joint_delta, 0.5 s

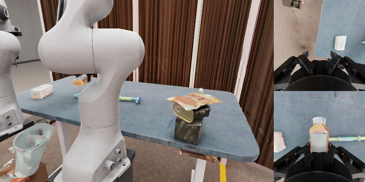R joints 33 21 12 -119 -5 141 -9, 415 174 119, 0 3 -100, 22 -98 -3, 58. L joints 15 -10 36 -137 8 128 -12, 287 626 239, -1 0 -100, 23 -97 0, 85. Camera -355 -527 393, 86 38 -33, 41 -91 0

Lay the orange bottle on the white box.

R631660505765452378643460 L500500500500500500500501
